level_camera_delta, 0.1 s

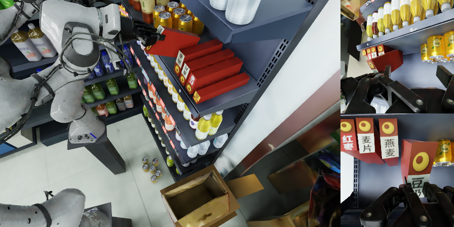R -37 385 573, 83 41 39, -42 -1 91, 26. L -245 387 730, 84 52 -18, 20 1 98, 88. Camera 545, 0 85 53, 100 0 0

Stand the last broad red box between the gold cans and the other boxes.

R531522519502497493475 L500500500500500500501
